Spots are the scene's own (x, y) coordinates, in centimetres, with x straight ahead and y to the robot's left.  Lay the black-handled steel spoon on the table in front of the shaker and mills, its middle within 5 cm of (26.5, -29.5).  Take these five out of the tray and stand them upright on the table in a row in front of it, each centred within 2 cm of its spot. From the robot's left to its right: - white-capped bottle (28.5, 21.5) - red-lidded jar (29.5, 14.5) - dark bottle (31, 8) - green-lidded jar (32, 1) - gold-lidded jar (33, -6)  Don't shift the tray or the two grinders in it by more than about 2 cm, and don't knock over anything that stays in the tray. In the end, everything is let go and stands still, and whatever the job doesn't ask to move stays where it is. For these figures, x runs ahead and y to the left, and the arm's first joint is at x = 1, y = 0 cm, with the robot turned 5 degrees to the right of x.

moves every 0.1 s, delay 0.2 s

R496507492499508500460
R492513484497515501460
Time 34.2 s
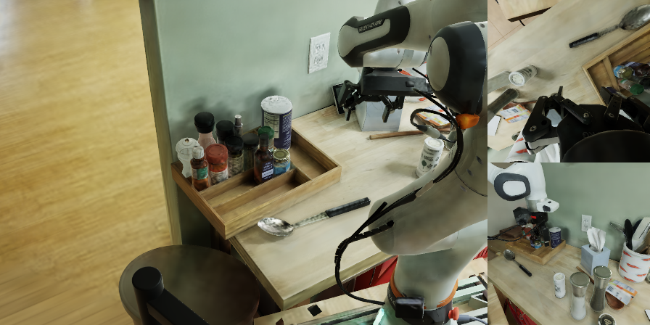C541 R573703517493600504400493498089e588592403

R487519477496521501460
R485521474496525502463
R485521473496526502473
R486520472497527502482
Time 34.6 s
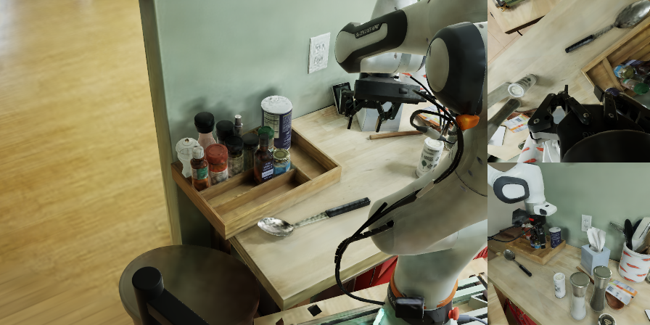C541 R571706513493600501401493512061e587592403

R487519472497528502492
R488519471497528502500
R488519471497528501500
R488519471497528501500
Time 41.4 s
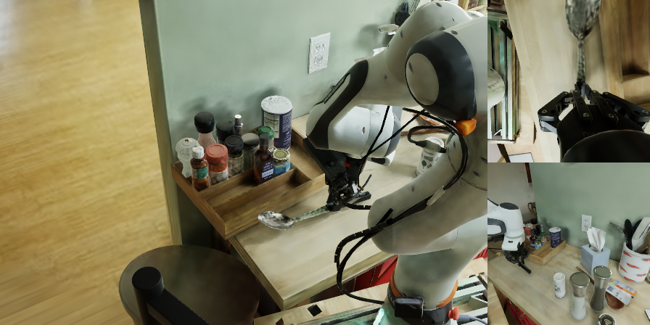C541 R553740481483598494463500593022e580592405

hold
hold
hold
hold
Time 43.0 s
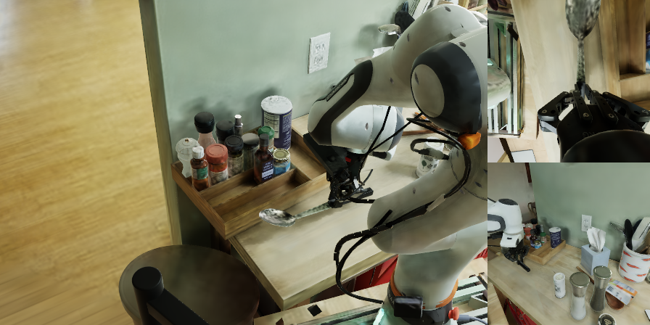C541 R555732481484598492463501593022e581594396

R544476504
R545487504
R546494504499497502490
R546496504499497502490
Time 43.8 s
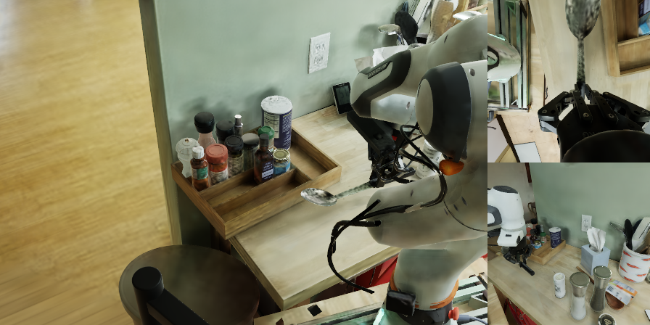C541 R581723485485599496464499593022e581596386

R546498509498497502490
R547499509497497502490
R548499509497496502490
R548499509497496502490
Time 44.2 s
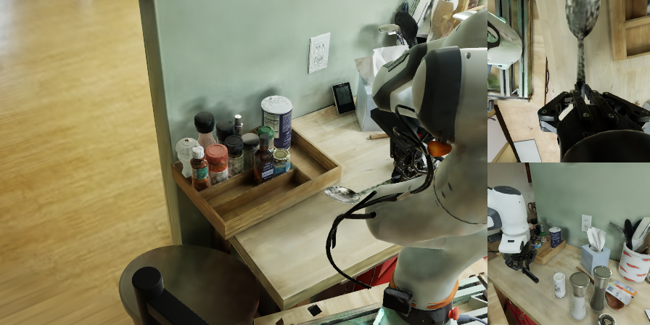C541 R594722487486599496464499593022e581595391

R548499509498496503490
R548499509498497503490
R549500509498497502490
R549500509497496502490
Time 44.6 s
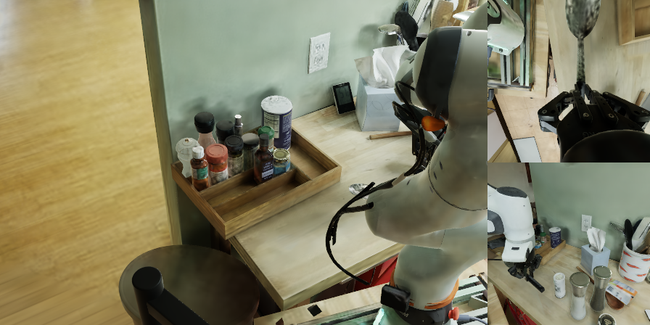C541 R608722489485599496463499593022e583593398

R549503509497496502490
R549506510497496502490
R547513511498496502490
R546518512498496502490
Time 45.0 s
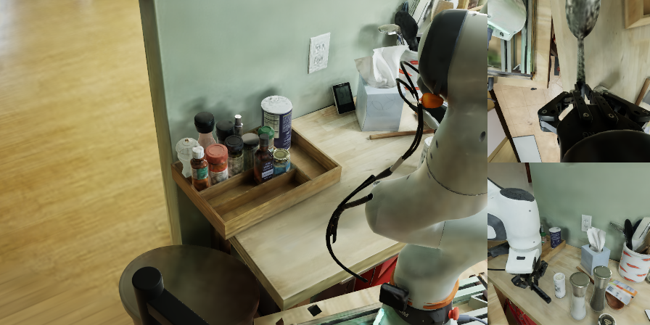C541 R620722491485599495462499593022e585592404

R541527513498496501490
R536534516499497501490
R525529514
R517530514
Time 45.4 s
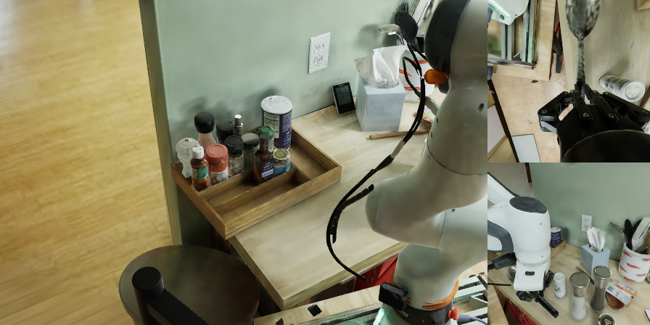C541 R633727494485599493460501592022e590593416

R513528514
R510526514
R509523513
R506520512
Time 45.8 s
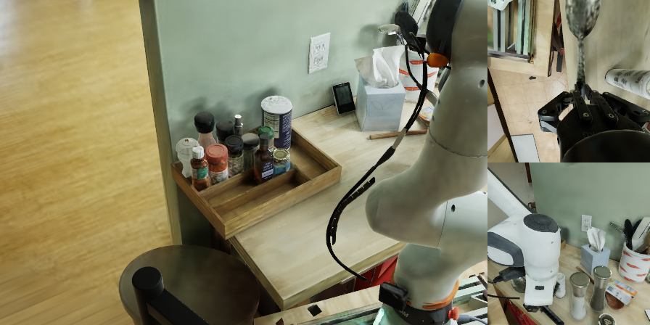C541 R636735496485598491460502592022e594594427

R504517511
R503515511
R501513511
R501513511
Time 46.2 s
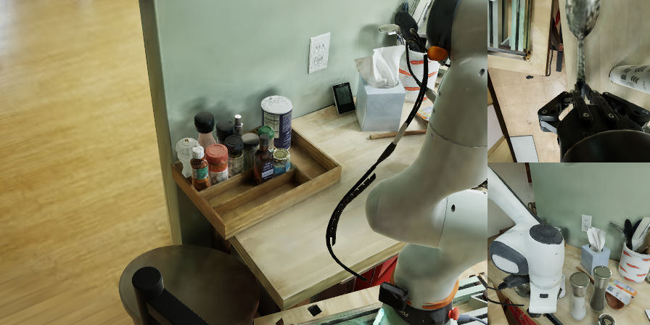C541 R638740496485598491460502592022e595595432

R500513511
R501512510
R501509509
R501506508
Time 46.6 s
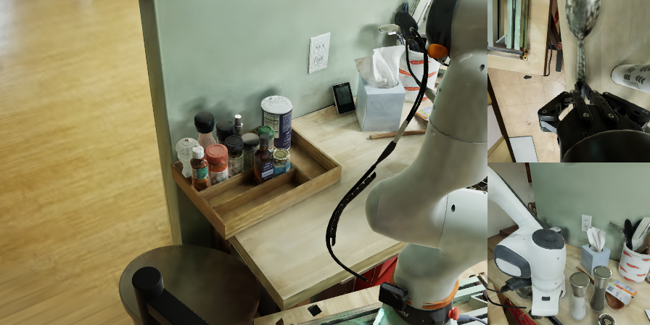C541 R638743497485598491460502592022e596596435

R501504508
R501503508
R500503508
R501503507
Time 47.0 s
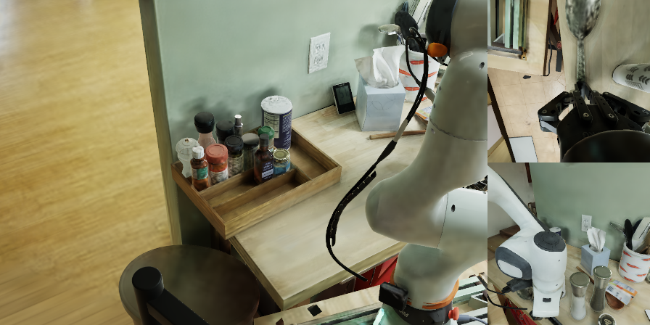C541 R638744498484598491460502591022e596597436

R501503504
R501502502
hold
hold
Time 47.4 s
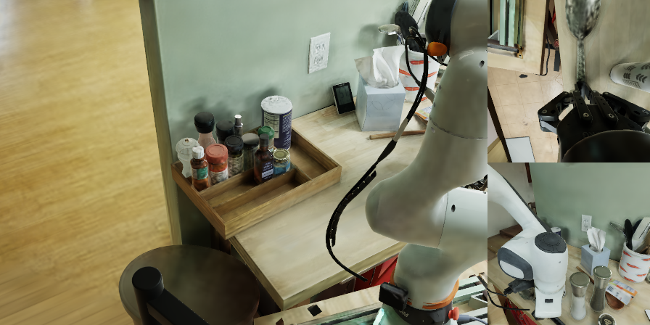C541 R638745499484598493459500591022e597597437

hold
hold
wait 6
R499498499500500500514
R499498499500500500514
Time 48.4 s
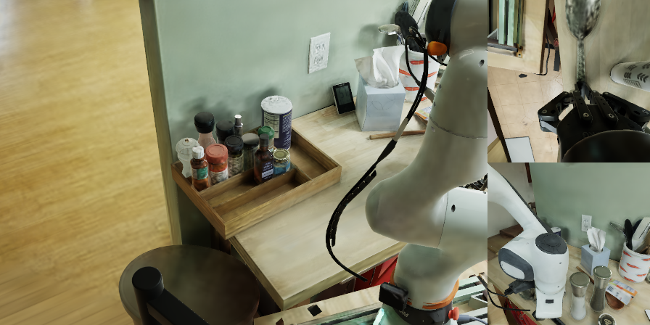C541 R638745500484598493459500591022e597598438

R499498499500500500514
R499498499500500500506
R495483497500501500500
R491469494500503499500
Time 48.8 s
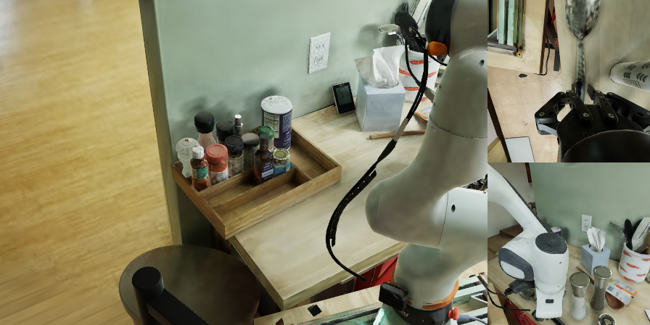C541 R638745500484598493459500591036e596597437

R484449489499504499500
R478433482499506499500
R472424478499507498500
R468421476499507498500
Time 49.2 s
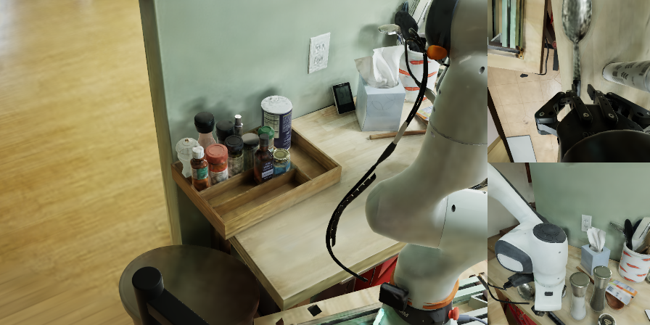C541 R637737501484599494460499592036e594595430

R461427476499507497500
R456434477498507496500
R455449479498507496500
R457462481497507496500
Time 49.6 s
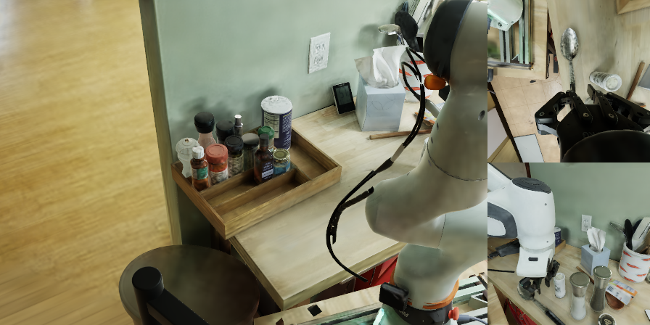C541 R626712498484599497467498594036e587593406

R458475483497507496500
R458482485497506496500
R456488488497506496500
R454491490497506496500
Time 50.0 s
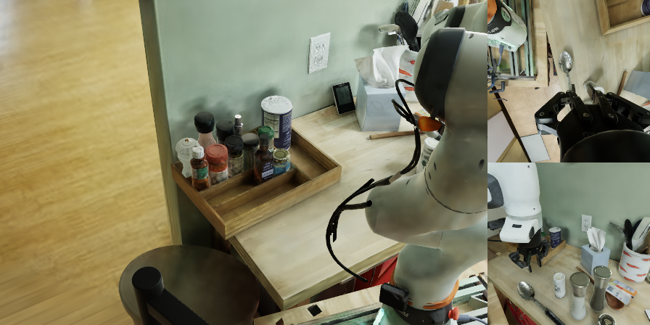C541 R614701496486599498471498596036e581594393

R452495492498507497500
R451498493498507498500
R452501493498506498500
R452503493498506498500
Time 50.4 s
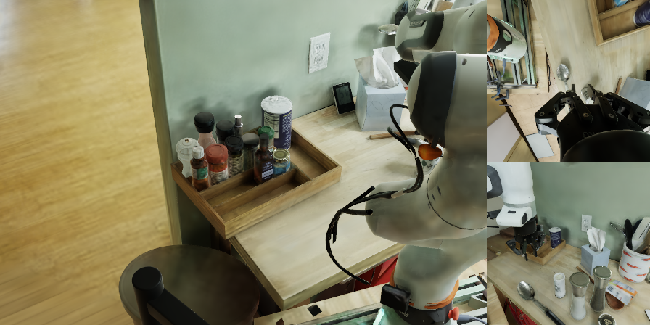C541 R601698495489599498475499597036e578596386

R453504494498506498500
R453504495498506498500
R454504496498507498500
R454504497499507498500
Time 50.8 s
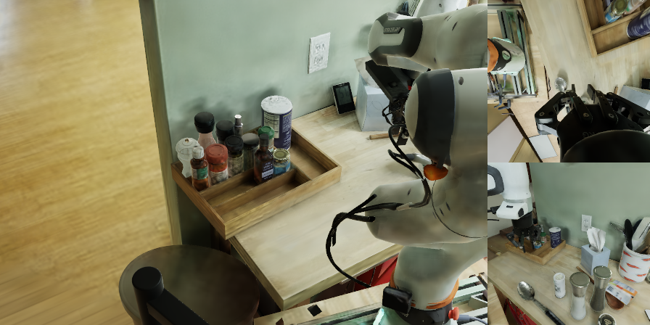C541 R584698495490599498478500598036e577598382

R454505498499507498500
R454505499500506498500
R454505501500506497500
R455505503500506497500
